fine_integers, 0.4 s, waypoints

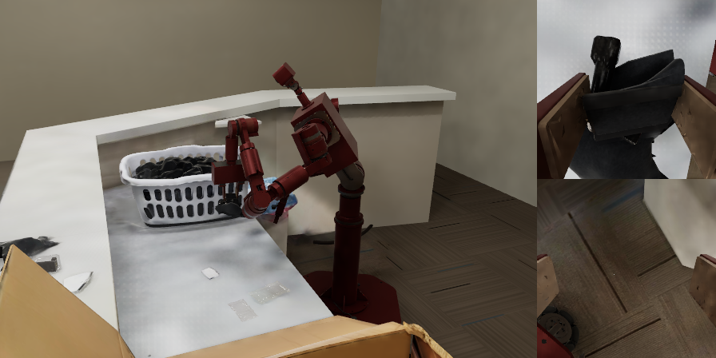R 415 -418 -266, 31 -1 -95, 0 -100 1, 74. L 474 488 244, 8 -14 -99, -87 -50 0, 43. Base. Camera 66 2149 933, 14 -93 -34, -99 -15 0
41531,-41756,-26612,30918,-39,4858,7400,47383,48849,24381,26433,-15305,2204,4300,0,0,0

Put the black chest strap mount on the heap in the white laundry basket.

41531,-41756,-26612,30916,-41,4866,7400,55002,38719,33989,26274,-14878,3113,0,0,0,-4
